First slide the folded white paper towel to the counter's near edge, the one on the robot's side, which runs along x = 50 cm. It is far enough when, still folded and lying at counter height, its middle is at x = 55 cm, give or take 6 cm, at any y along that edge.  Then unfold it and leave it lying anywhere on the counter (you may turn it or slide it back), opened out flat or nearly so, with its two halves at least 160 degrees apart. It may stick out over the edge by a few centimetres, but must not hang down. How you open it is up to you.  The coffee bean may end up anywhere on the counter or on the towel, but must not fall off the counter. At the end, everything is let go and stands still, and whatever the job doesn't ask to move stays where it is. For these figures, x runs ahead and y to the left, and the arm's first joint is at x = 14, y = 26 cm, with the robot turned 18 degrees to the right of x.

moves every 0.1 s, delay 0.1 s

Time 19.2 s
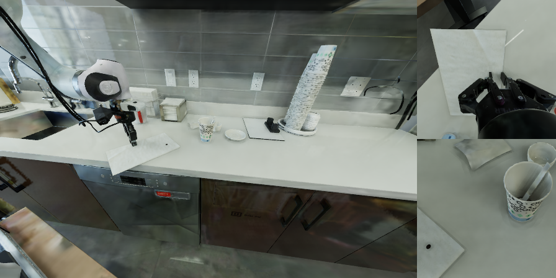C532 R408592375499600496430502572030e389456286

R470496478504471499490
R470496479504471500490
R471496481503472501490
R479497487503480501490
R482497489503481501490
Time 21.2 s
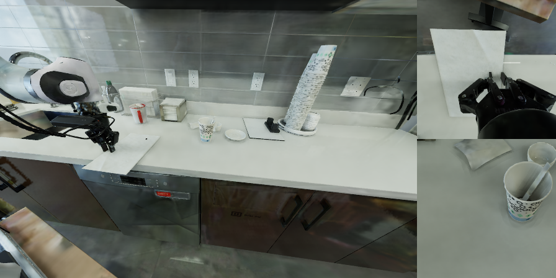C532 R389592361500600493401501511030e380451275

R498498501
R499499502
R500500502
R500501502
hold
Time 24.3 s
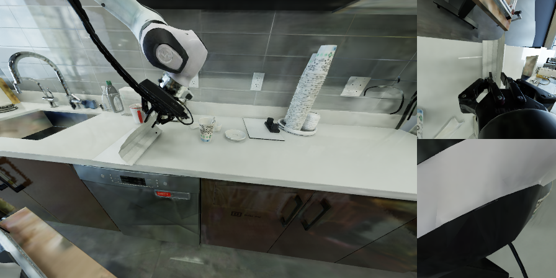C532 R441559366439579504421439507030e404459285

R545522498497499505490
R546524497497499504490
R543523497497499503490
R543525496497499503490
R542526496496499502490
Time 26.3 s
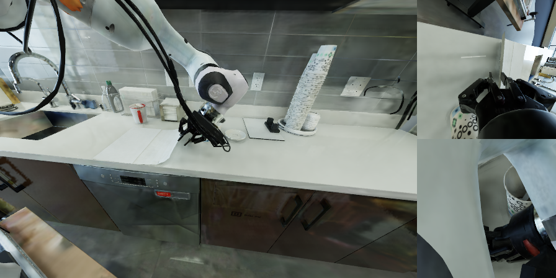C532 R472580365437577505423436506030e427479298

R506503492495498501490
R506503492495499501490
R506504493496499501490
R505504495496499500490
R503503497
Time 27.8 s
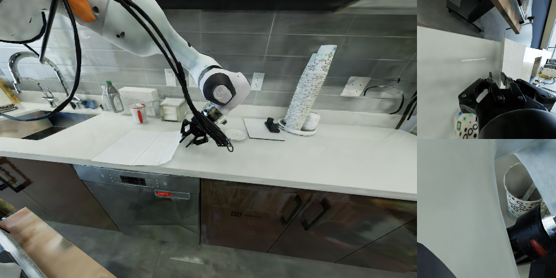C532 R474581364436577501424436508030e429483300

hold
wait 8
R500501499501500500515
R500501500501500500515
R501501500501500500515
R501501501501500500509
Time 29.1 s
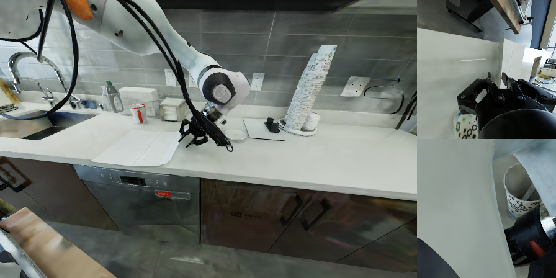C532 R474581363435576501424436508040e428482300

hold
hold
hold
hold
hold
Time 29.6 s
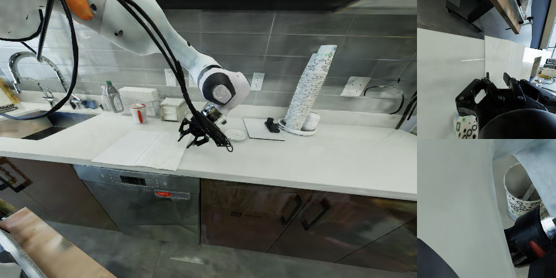C532 R474581363436576501424436508045e428482299

hold
hold
R504490500500500496500
R508480500500500492500
R508461499498500484500
R507444497497500478500
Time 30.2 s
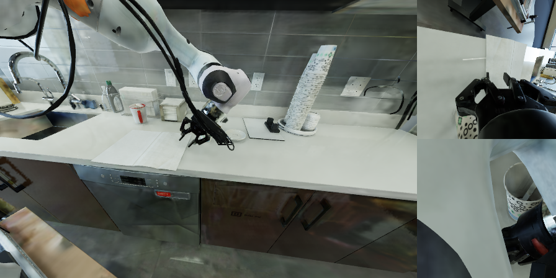C532 R476579364439579502421439508045e426480298

R500430496495500474500
R494422496495501472500
R491444495495502479500
R491469493497502488500
R494493492497502495500
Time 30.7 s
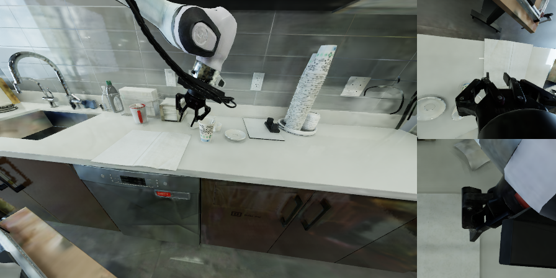C532 R478554365464593500407464507045e413466291

R500507492497502498500
R503510495496502498500
R503507498497502498500
R502503501498501498500
R502500503
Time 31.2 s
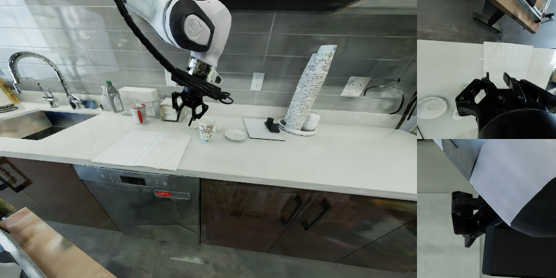C532 R477554362466594499406467509045e410463289

R502499502
R502499501
R502499501
R502499501
R502499501
R501499502
R501499502
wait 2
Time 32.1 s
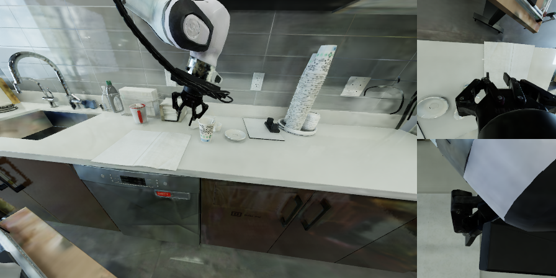C532 R477554363468595498406468509045e410463289

hold
hold
hold
hold
hold
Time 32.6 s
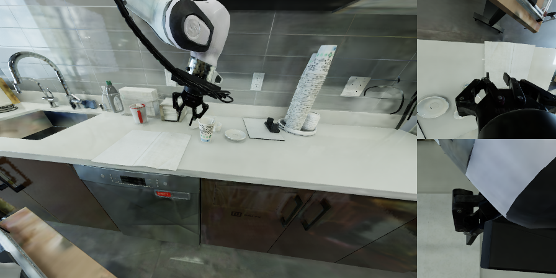C532 R477555363468595498406468509045e410463289

hold
hold
hold
hold
hold
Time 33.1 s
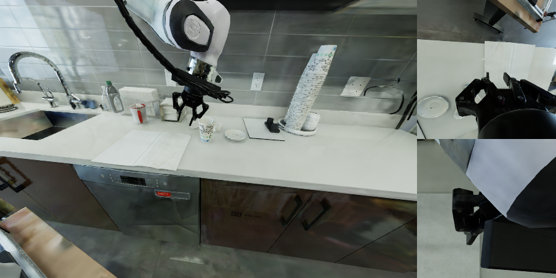C532 R477555363468595498406468509045e410463290

hold
hold
hold
hold
hold
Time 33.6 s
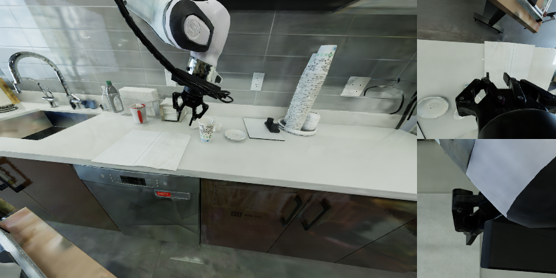C532 R477555363468595498406468509045e410463290

done
